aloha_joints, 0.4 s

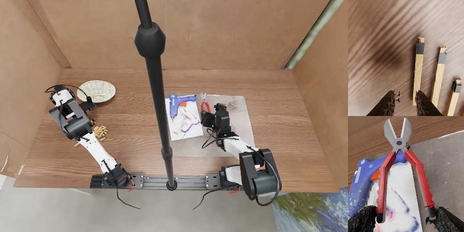R joints 12 70 19 19 -6 27, 333 -169 114, 82 26 -50, 3 -90 -43, 53. L joints 39 124 95 -57 0 84, 331 521 53, 4 4 -100, -71 -70 -6, 20. Camera -173 -12 991, 49 2 -87, 1 -100 -1
[0.685, 2.168, 1.652, -0.990, -0.003, 1.469, 0.23, 0.203, 1.221, 0.323, 0.335, -0.097, 0.465, 0.58]

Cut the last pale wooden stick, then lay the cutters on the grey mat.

[0.703, 2.039, 1.670, -0.984, -0.005, 1.471, 0.22, -0.004, 1.448, 0.321, 0.429, 0.043, 0.157, 0.55]
